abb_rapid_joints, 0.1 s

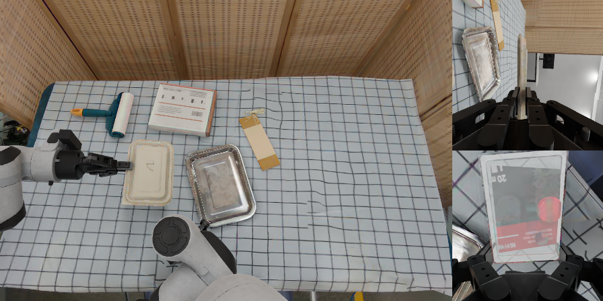R joints 61 13 -9 -150 4 163 136, 270 92 43, 2 0 -100, -75 66 -1, 79. L joints 77 30 -46 -130 -48 99 10, 443 265 199, 7 -98 -17, 1 -17 99, 9. Camera 231 -4 870, 37 1 -93, 5 -100 1
T_ROB_R: MoveAbsJ [61.4,12.7,-8.6,-149.7,3.7,162.8,136.2], vmax, fine, tool0;
T_ROB_R: g_MoveTo 79.0;
T_ROB_L: MoveAbsJ [76.7,29.6,-45.7,-129.8,-47.8,99.3,9.8], vmax, fine, tool0;
T_ROB_L: g_MoveTo 8.6;

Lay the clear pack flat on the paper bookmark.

T_ROB_R: MoveAbsJ [54.7,8.8,-12.1,-149.4,5.0,157.9,129.5], vmax, fine, tool0;
T_ROB_R: g_MoveTo 68.0;
T_ROB_L: g_MoveTo 8.8;
